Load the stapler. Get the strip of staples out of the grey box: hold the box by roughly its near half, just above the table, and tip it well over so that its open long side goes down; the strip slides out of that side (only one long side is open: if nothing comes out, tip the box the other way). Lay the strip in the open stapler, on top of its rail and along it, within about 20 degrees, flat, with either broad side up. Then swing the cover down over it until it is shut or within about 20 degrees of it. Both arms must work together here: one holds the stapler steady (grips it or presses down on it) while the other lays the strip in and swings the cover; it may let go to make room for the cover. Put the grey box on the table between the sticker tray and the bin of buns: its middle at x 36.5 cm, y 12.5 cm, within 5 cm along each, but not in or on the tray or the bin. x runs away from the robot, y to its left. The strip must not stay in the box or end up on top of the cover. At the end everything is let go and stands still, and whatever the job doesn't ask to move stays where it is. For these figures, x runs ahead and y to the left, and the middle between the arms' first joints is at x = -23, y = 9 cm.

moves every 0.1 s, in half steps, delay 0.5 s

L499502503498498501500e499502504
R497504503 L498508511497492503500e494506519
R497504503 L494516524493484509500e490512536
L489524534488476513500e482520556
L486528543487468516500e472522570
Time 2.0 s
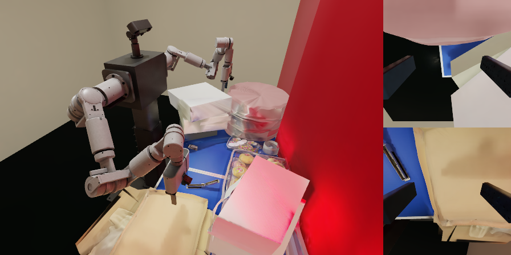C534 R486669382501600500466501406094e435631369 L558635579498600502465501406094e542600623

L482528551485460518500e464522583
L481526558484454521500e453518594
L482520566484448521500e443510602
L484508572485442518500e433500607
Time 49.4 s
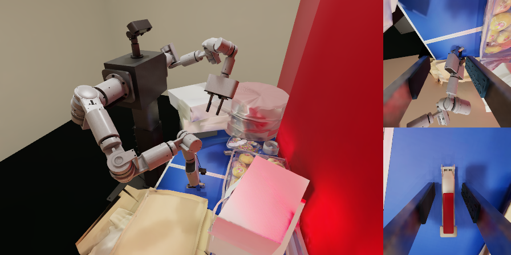C534 R508695412522598500499500400038e441618366 L526620471469587460583504445056e524555565

hold
hold
hold
hold
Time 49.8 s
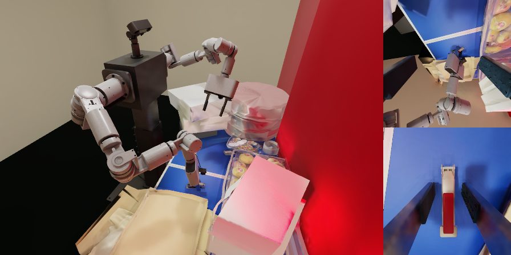C534 R508695412522598500499500400038e442617366 L526620471469587460583504445089e524555565

R500488500
R500474500
R499450498500500500508
R499432496500500500508
R491426480500500500521
R480428463500500500518
R471434449500500500528
R466440442500500500519
R475458454500502500517
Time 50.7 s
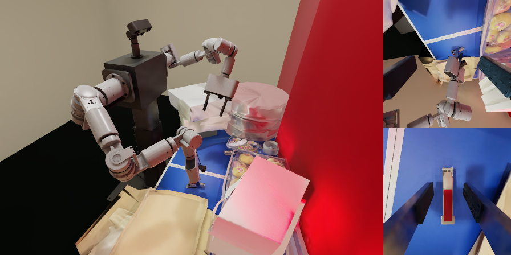C534 R508686412522598500500500400045e442613364 L526620471469587460583504445089e524555565

R485472469500502500508
R493486488
R499496496
hold
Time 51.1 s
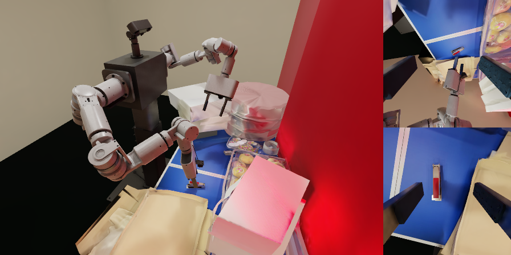C534 R502672403522598500500500400082e438606358 L526620471469587460583504445089e524555565

hold
hold
hold
hold
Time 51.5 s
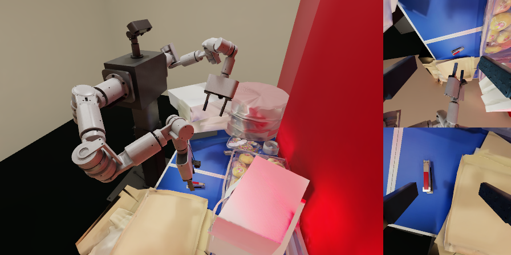C534 R500669399522598500499500400089e434602354 L526620471469587460583504445089e524555565

hold
hold
hold
hold
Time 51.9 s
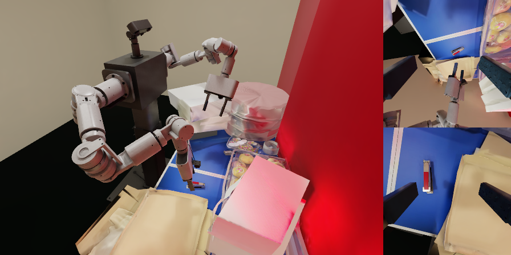C534 R500669399522598500499500400089e434602354 L526620471469587460583504445089e524555565

hold
hold
hold
hold
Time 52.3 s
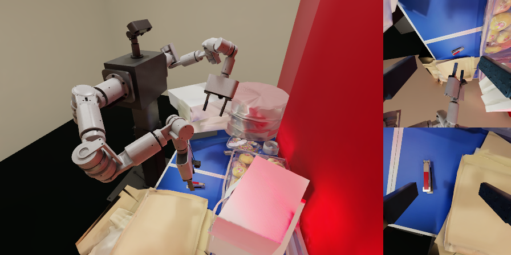C534 R500669399522598500499500400089e434602354 L526620471469587460583504445089e524555565

done
